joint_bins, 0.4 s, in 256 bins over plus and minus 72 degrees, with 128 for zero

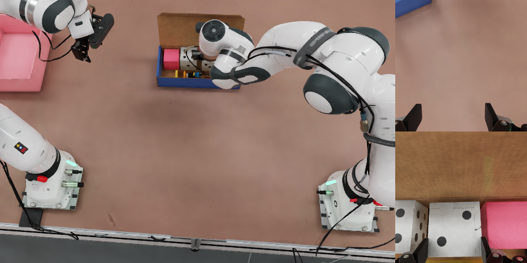R joints 62 37 -14 -104 -18 153 65, 488 -9 73, 37 -1 -93, 4 -100 2, 68. L joints -34 -20 15 -151 8 131 85, 386 407 212, 0 -1 -100, -95 32 0, 80. Camera -302 3 1166, 39 1 -92, 7 -100 2

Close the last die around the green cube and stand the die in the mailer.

128 128 128 129 128 128 128 237 128 128 128 128 128 128 128 228
